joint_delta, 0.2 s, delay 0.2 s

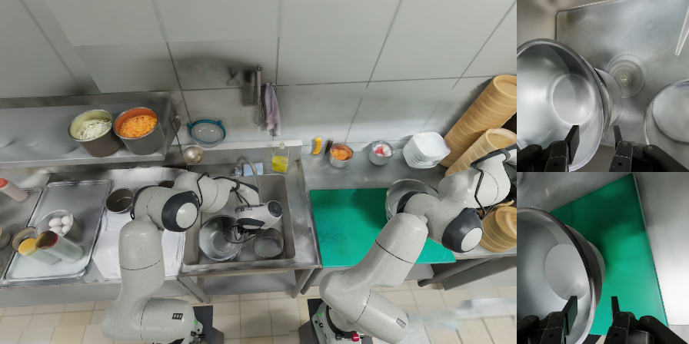R joints -36 48 -46 -67 44 78 -64, 355 -850 536, 12 42 -90, -23 -87 -44, 40. L joints -3 43 -37 -122 63 127 -90, 401 37 260, 10 36 -93, 4 -93 -36, 40. Camera -100 -7 1540, 56 -3 -83, -6 -100 -1

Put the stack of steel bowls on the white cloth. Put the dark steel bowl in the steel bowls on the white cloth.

R531483491442496531487500 L490524523514518515495500
